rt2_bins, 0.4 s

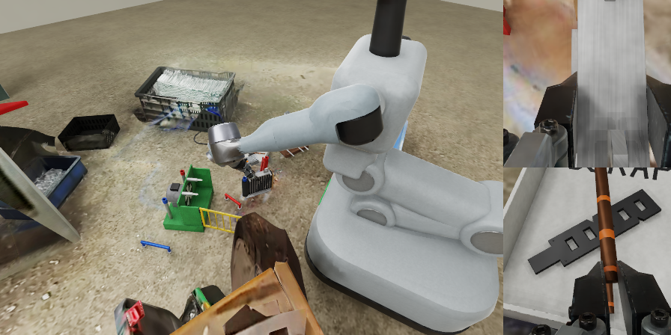R 466 -301 86, 68 27 -68, 37 -93 0, 8. L 374 -29 108, -36 -44 -82, -77 63 0, 29. Camera -36 773 1090, 34 -62 -71, -88 -48 0

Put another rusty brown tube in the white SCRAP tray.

0 130 129 117 128 128 128 255 128 128 128 128 128 128 255
